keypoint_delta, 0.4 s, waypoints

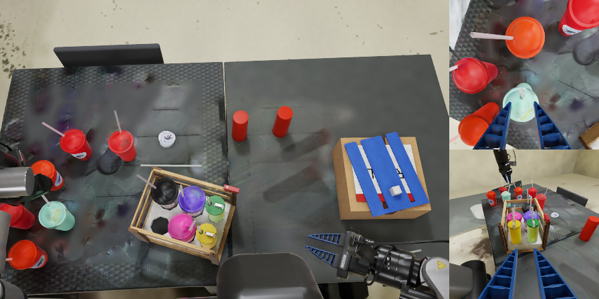R 214 992 158, -88 34 34, 36 1 93, 23. L -549 1097 316, -18 96 20, 88 6 48, 31. Camera 1308, -1 92 38, 100 1 0

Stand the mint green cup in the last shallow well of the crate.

R500500500499500496502500505 L492532508504500502496500498
